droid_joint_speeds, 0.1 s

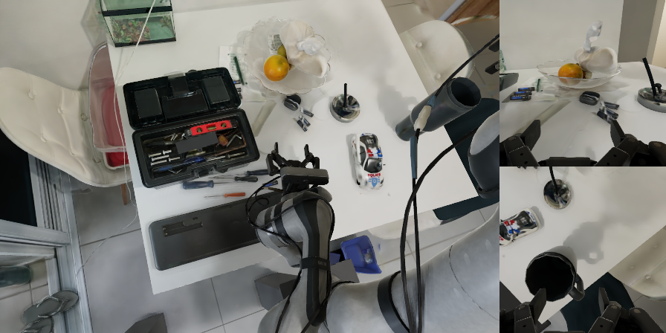R joints -28 26 -28 -79 14 103 -107, 449 -825 337, 3 0 -100, 76 -65 2, 71. L joints 59 -97 -106 -99 27 178 -128, 444 -352 67, 92 -31 -23, -32 -95 0, 89. Camera 201 -16 872, 24 -23 -94, -30 -94 15

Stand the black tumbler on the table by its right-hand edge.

[-0.03, 0.02, 0.02, 0.05, 0.00, -0.05, 0.01, 0.21, 0.00, 0.00, 0.00, 0.00, 0.00, 0.00, 0.00, 0.00]
